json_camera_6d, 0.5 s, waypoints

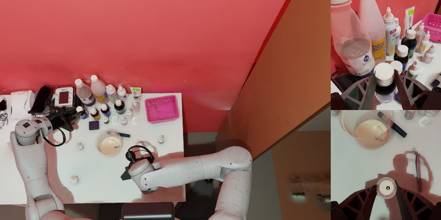R -134 226 1207, -25 1 97, 82 -52 22, 29. L -389 1 1280, 58 -36 73, 72 64 -26, 28. Camera 1310, 1 -38 -92
{"right": {"position": [-0.134, 0.226, 1.207], "rotation": [-0.507, -0.853, -0.123, 0.824, -0.522, 0.220], "gripper": 0.029}, "left": {"position": [-0.389, 0.001, 1.280], "rotation": [0.373, -0.676, -0.636, 0.721, 0.642, -0.259], "gripper": 0.028}}

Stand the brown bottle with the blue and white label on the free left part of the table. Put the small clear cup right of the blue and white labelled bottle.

{"right": {"position": [-0.135, 0.226, 1.202], "rotation": [-0.510, -0.851, -0.126, 0.822, -0.526, 0.220], "gripper": 0.020}, "left": {"position": [-0.389, 0.000, 1.279], "rotation": [0.373, -0.676, -0.636, 0.721, 0.642, -0.260], "gripper": 0.000}}
